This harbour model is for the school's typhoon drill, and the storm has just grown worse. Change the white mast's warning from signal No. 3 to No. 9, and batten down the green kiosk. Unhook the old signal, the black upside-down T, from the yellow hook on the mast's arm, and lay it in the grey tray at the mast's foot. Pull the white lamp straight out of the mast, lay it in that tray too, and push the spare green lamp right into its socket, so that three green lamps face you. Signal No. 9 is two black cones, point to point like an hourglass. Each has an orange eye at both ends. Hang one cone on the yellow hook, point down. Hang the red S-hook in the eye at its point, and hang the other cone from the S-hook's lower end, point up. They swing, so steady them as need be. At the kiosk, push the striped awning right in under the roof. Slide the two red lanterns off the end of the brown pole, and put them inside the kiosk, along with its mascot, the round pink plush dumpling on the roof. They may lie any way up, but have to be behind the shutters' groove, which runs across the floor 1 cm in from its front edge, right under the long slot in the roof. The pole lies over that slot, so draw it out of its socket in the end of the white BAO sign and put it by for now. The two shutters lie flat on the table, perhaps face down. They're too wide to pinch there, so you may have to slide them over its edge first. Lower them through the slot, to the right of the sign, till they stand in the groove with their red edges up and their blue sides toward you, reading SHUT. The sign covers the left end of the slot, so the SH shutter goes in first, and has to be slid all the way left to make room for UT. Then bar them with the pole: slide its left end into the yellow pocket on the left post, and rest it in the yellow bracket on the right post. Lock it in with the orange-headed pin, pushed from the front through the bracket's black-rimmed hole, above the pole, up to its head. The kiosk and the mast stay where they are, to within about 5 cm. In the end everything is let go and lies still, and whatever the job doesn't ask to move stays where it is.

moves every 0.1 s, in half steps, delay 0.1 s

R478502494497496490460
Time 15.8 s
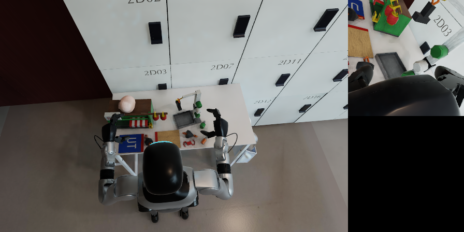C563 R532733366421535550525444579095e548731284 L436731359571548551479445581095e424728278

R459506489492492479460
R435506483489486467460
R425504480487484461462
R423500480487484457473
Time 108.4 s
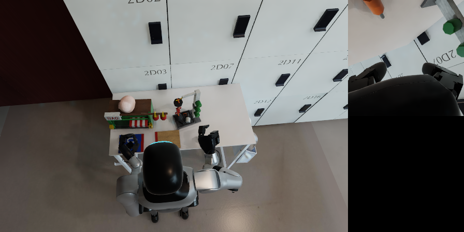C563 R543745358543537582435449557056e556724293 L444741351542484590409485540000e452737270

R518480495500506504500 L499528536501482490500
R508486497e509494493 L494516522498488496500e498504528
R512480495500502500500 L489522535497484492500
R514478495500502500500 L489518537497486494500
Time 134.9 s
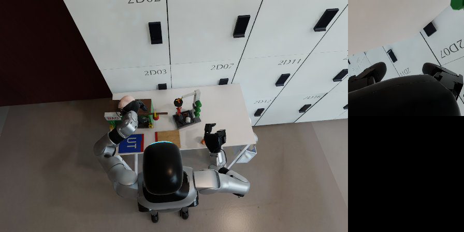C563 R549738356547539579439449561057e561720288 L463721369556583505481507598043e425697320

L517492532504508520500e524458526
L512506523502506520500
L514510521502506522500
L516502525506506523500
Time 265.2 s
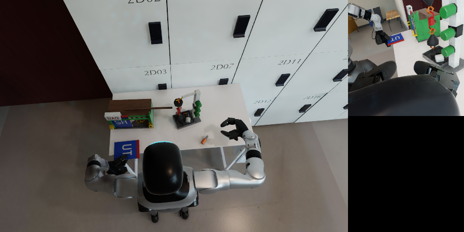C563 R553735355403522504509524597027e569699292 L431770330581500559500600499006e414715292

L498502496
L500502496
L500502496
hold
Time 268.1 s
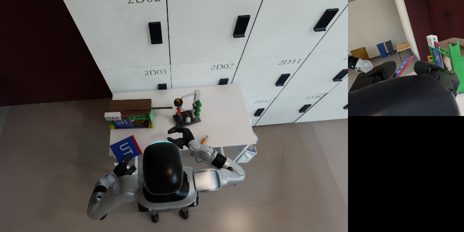C563 R484729343401490503500530595028e555722300 L439754328555445563509579561004e420721264

R415494479497494508505 L525466518533488491500
R419494483498494506505 L527466518533488491500
R447498486498496504505 L530460523537486491500
R473500486498496502505 L536454525541482491500
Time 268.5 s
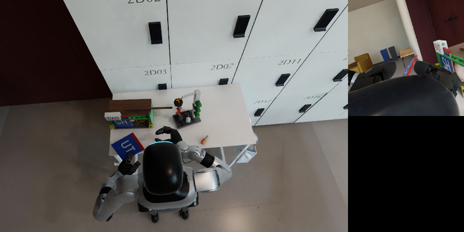C563 R471728342401485502497532595028e547728303 L443750331546432557507567574004e425725264

R489498489500496500505 L538452527543482489500
R489494487500496502505 L534454523541486491500
R489494487500496502505 L531460519535490493500
R489494487500494502505 L527464512527492494500
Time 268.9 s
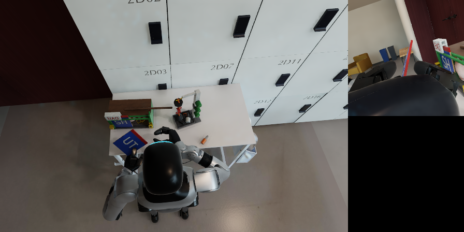C563 R471729342401486503499532595028e545728304 L448743335537419546501550587004e432730264

R491494487502494502505 L523468510522494496500
R495494492502496502505 L521470508518496495500
R496496496500498502505 L519474508518496495500
R500498500500500500505 L520476506516496495500
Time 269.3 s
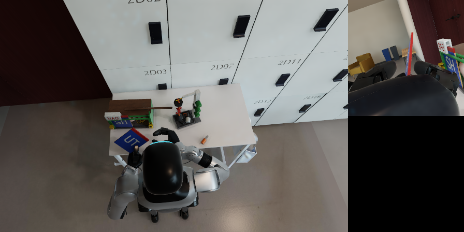C563 R470728340401486501496532595028e545729304 L450740337533415541498543590004e435732265

R500500500500500500505 L520476506516498495500
R500500500500500500505 L520476506516498497500
R500500500500500500505 L518478503514500497500
R500500500500500500505 L514482501510500497500
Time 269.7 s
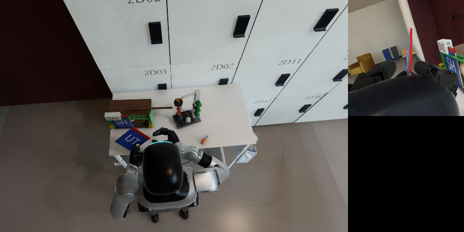C563 R470728340401485501496532595028e545729304 L451738338531412537495538593004e437733266

R500500500500500500505 L512486499508502497500
R500500500500500500505 L512486499508502499500
R500500500500500500505 L512486499508502499500
R500500500500500500505 L512488499508504499500
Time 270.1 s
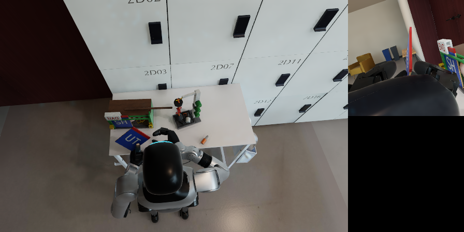C563 R470728340401485501496532595028e545729304 L452738338531412536495536593004e438733266

R500500500500500500505 L508490499506504498500
R500500500500500500505 L504494498
R500500500500500500505 L502496500
R500500500500500500505
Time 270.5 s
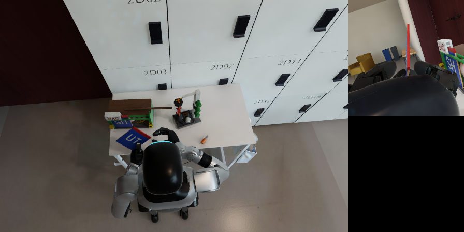C563 R470728340401485501496532595028e545729304 L453736338530411533497534594004e438733266

R500500500500500500505
R500500500500500500505
R486498503498500500505
R476496504498500500505
R472500504496500500505
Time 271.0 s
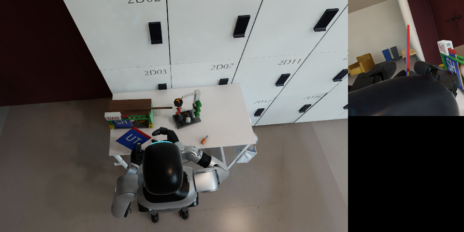C563 R468726341401484501496531595028e543729305 L453736338530411533497534594004e438733266

R484506503496500498505
R486504503496500498505
R486504503498500498505
R484502503498500498505
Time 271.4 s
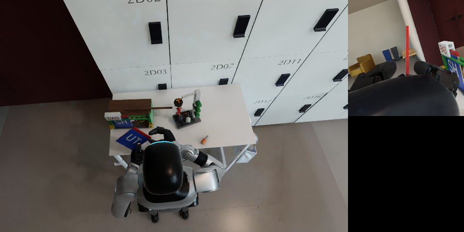C563 R465726341401484501496533594028e540730307 L453736338530411533497534594004e438733266

R486504503498500498505
R486502503496500498505
R486502503496500498505
R490502501498500498470
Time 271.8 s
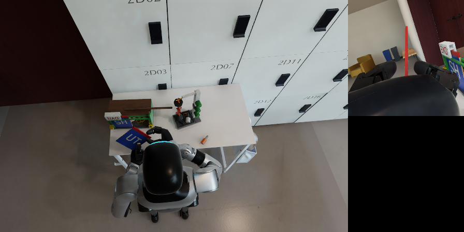C563 R462726342401485501496534594028e537730308 L453736338531411533497534594004e438733266

R496504500498500498470
R498504500498500498482
hold
hold
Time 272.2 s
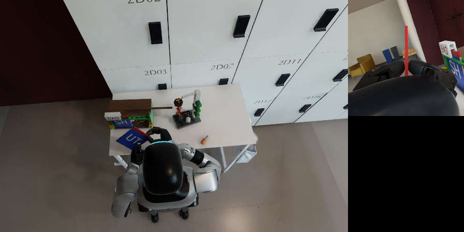C563 R462726342401486501496534594004e536730308 L453736338531411533497534594004e438733266

hold
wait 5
L500500498500500498534
L500500498500500500534
L500500500500500500525
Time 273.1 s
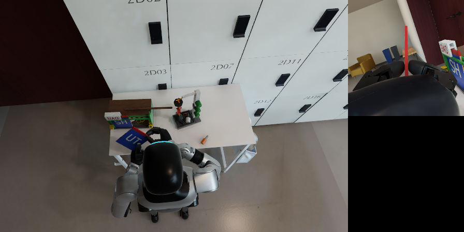C563 R461727342401486501496535594004e536730309 L453736338531411533497534594016e438733266

L500500500500498500516
L500502500500498500511
L500500500500498500508
L500502500500500500507
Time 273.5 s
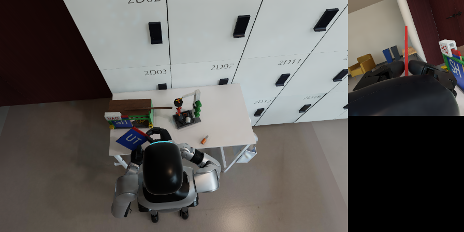C563 R461727342401486501496535594004e536730309 L453736338530411533497534594026e438734266

L500502500500500500506
L500502500500500500505
L500502500500500500505
L503520490
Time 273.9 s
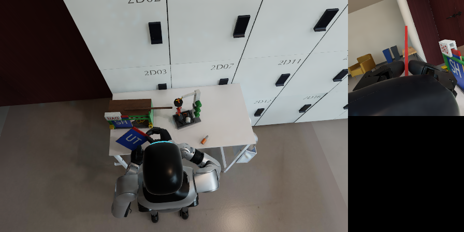C563 R461727342401486501496535594004e536730309 L453736338530410533497533594028e439734266

L504540480
L506560470
L507570466
R499474516509498493500 L503558462499500518500
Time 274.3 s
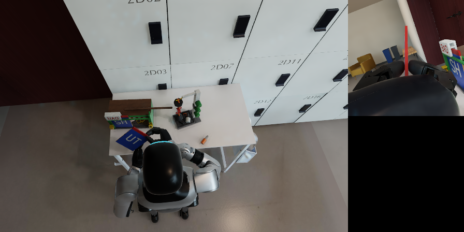C563 R461727342401486501496535594004e536729311 L454744334529410532497533594028e440734266

R497450532515494483500 L497544460499500532500
R497434542516494475500 L491524463501502538500
R496436546512494473500 L487518469501504538500
R499444542510496475500 L486512475501504532500
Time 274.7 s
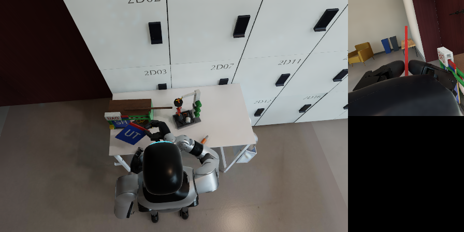C563 R460716348400499495495524597004e533722320 L453750327547417531491531595028e440734265

R500444544510498475500 L482506478503504532500
R500442548510498475500 L475502482505502533500
R502444548508498477500 L475500484505502533500
R502446552508500473500 L471496488505504533500
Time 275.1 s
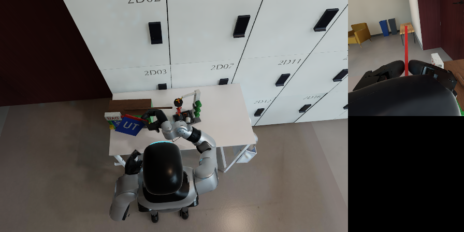C563 R459705355402515492494517598004e529708330 L450750324562427527489526596028e436732263

R499444558508500471500 L467494487507504537500
R500454552508500475500e468430519 L469494491506502531500
R497464556508500473500e465426511 L462488495507502533500
R495464566513502467500 L452484496507504539500
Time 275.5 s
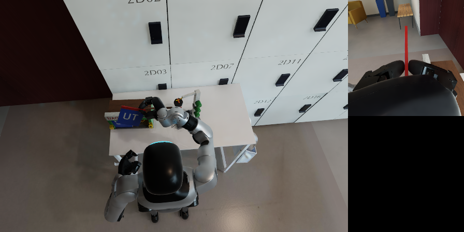C563 R457698362406532489493512599004e523693334 L446748323576438521488519597028e431728263

R496474572517506463500 L444478499508504547500
R499498566513506461500 L442474503510504547500
R504522552511506469500 L439472509510504547500
R507532543512508475500 L439470513510504547500
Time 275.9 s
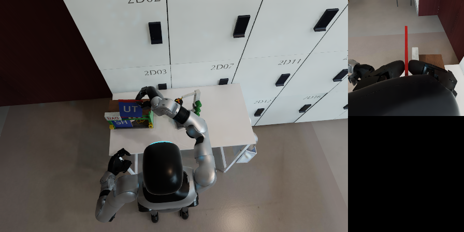C563 R455696371415553492494505600004e517683334 L437744323591460514490511599028e424723263

R508536527509506487500 L440470519510504547500
R505530516506504495500 L442468523510502547500
R505514510 L456478518508500531500
R503498510506504500500 L460480519506498529500
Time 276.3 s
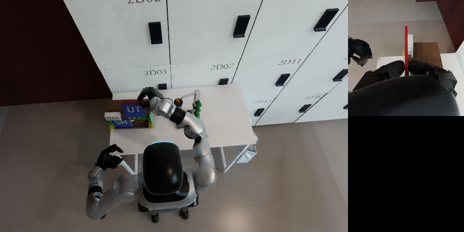C563 R456703373419558494495504600004e515683334 L431740325598481508493505600028e418718265

R503490508506504500500 L462482521506498529500
R505490508 L460480521507498533500
R503490508 L468484517506498523500
R503490508 L471484516505496518500
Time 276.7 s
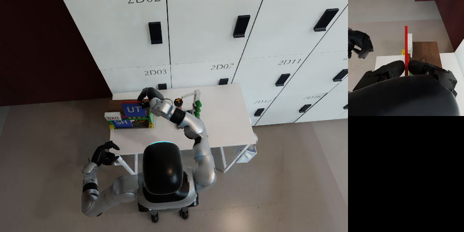C563 R455703374419558495495503600004e515684334 L427738327600496505495502600028e415715267

R505490508 L473484516505496518500
R502490504 L470484518504496520500
R500492502 L472484518505498518500
R500496502 L472484518505496518500
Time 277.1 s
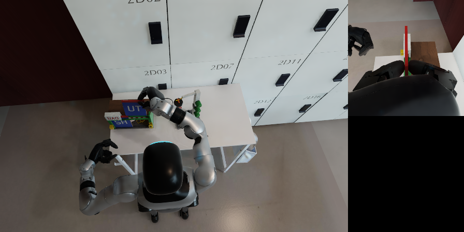C563 R456702374419558496497502600004e515684334 L425737329600506503497500600028e414713269

L473484516505496518500
L475486514505496514500
L479486510503496508500
L481488508503494506500
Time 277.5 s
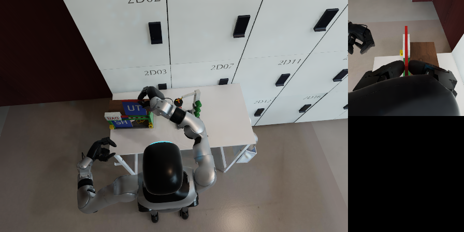C563 R456702375419558497497501600004e515683334 L423736331599512503497499600028e413712270

L483488507504494504500
L483490507504494504500
L483490507504494504500
L488492505502496504500
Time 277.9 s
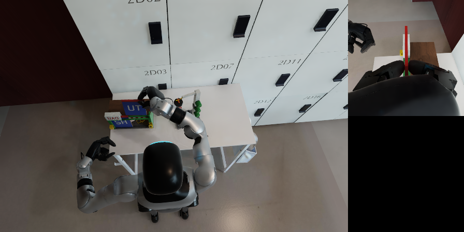C563 R456702375419558497497501600004e515683334 L422735331599513504496498600028e412712270

L492494503
L496498502
hold
hold
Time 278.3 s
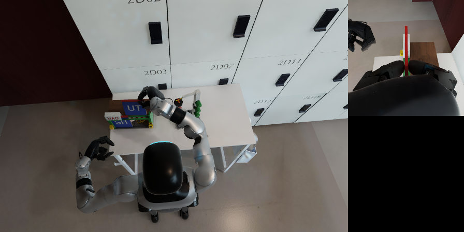C563 R456702375419558497497501600004e515684334 L421735331599514505496498600028e412712270

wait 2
R500504500
R500508498504500500500
R500514498
R500520498
R502514500
R502508502
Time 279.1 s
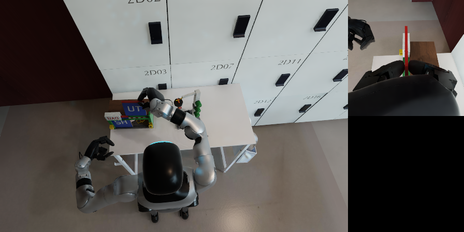C563 R456704374419558498497499600004e516685334 L421735331599514505495498600028e412712270

R502506500
R508506501
R512506501
R514506499
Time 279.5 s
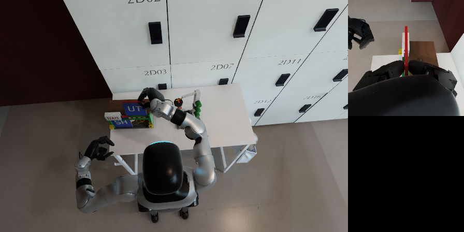C563 R456704375419558498497499600004e517686334 L421735331599515505495498600028e412712270

R514506499
R512504497
R512504497
R508504497
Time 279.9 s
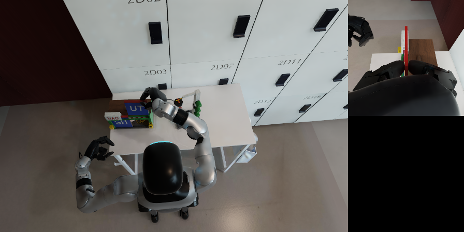C563 R458704375419558499497498600004e518686335 L421735331599515505495498600028e412711270

R506506498
R504506498
R504506498
R504506498
R504506500
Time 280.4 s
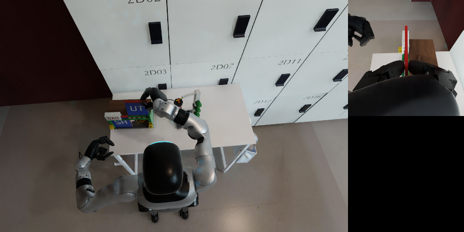C563 R459704375419558498497498600004e519686335 L421735331599515505495498600028e412711270

R504506500
R502504500
R502504500
hold
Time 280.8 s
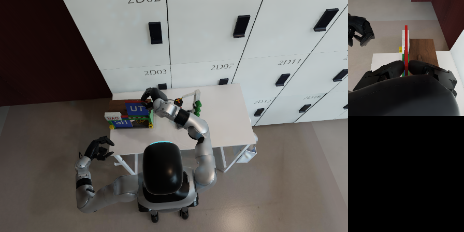C563 R459705375419558498497499600004e519687335 L421735331599515505495498600028e412711270

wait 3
R500506500
R500512500
R500516500
R498516500
R498512500
